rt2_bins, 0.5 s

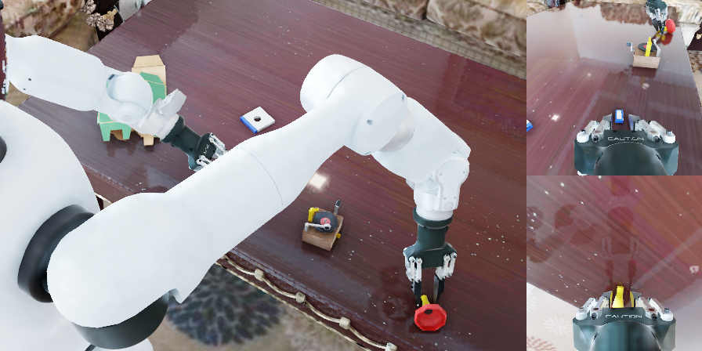R 459 -456 13, -35 -28 -89, 64 -77 0, 33. L 507 11 15, 22 -76 -62, -96 -28 0, 30. Camera -165 -493 1064, 52 34 -78, 54 -84 0

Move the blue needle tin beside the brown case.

0 128 128 128 128 128 128 173 130 123 124 127 128 127 196
